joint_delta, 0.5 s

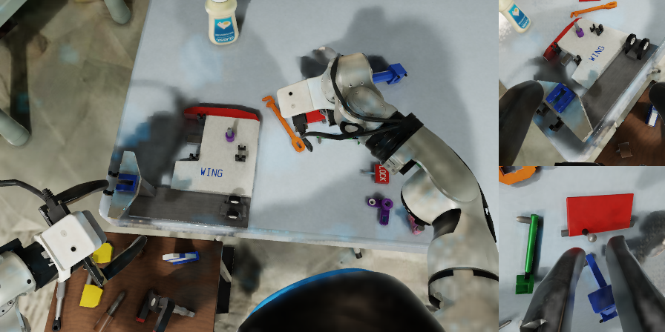R joints -76 -44 48 33 -28 30 74, 393 -206 64, 29 -12 -95, 95 -9 30, 25. L joints -22 57 15 -13 -20 17 -72, 282 156 156, 40 -77 -51, -91 -26 -32, 78. Camera 111 33 661, 33 -11 -94, -32 -95 0

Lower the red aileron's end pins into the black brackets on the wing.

R503526499566503458457499
